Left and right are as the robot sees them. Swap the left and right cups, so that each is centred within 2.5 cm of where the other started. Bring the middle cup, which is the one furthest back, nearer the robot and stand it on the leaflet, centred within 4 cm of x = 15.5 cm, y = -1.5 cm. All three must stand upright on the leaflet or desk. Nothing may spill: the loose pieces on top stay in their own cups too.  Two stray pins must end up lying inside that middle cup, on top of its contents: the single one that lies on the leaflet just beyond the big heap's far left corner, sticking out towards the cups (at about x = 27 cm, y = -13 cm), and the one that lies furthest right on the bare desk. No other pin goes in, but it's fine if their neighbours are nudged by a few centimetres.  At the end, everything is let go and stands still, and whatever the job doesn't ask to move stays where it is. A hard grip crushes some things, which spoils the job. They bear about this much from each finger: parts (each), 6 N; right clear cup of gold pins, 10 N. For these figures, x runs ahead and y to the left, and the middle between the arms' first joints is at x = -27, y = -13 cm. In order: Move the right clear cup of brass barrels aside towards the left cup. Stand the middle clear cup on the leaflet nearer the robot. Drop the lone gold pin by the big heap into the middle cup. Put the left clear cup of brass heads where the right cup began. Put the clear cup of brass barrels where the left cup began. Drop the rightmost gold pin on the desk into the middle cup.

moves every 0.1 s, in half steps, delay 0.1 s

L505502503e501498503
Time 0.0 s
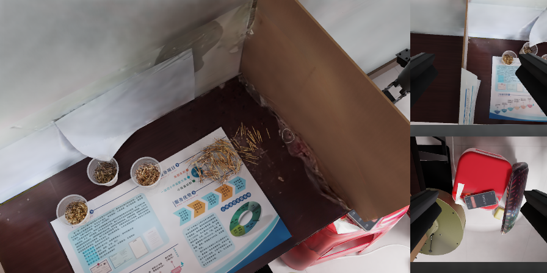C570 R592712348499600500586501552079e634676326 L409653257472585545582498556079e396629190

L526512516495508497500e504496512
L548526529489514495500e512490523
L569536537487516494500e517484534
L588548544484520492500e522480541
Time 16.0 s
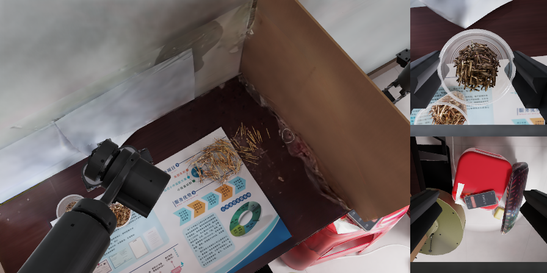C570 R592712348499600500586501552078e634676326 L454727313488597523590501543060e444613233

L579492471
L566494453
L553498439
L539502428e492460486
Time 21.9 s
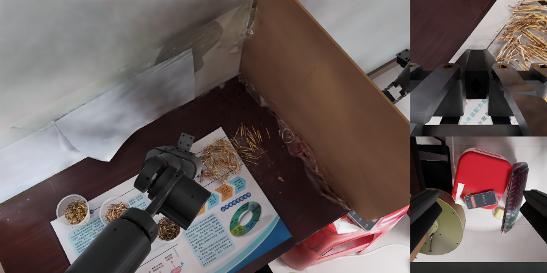C570 R592712348499600500586501552078e634676326 L485740326513592537594500466000e447632235

L500504500e497514498
L500504500e497514498
L501504498
hold
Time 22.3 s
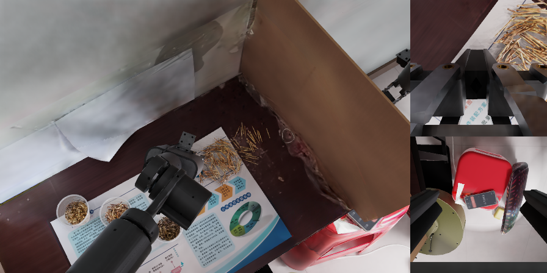C570 R592712348499600500586501552078e634676326 L486740326513592537594501465000e447634235

hold
hold
hold
L500504500
L500504500
hold
L499504497
L499504497
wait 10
L501500498
L501498498
L496500495
L491502492
L483500485495500501500
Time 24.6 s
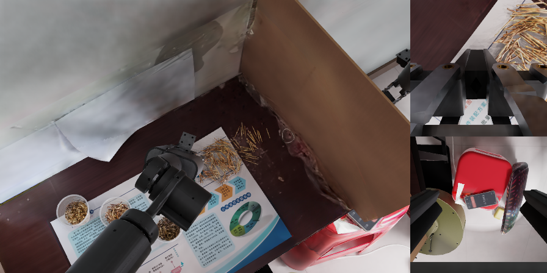C570 R592712348499600500586501552078e634676326 L486740326513592538594501465000e446633235

L473500479493502503500
L471502471495506501500
L471502466493510503500
L472500465493514503500
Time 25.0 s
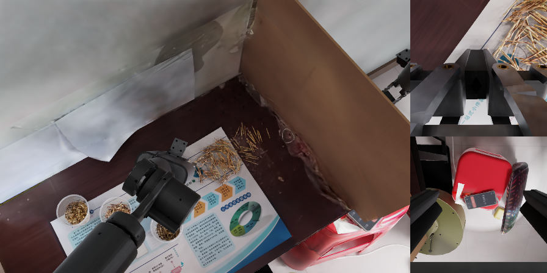C570 R592712348499600500586501552078e634676326 L480740320513594533592501461000e442632233

L474502461492516505500
L474502461492516505500
L476500462493520503500
L479502466493516503500
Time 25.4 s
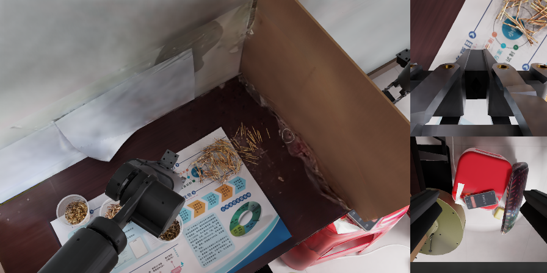C570 R592712348499600500586501552078e634676326 L475740312514596526586501448000e436631231

L482502472493512503500
L488500481496508502500
L493500489497504501500
L496502495
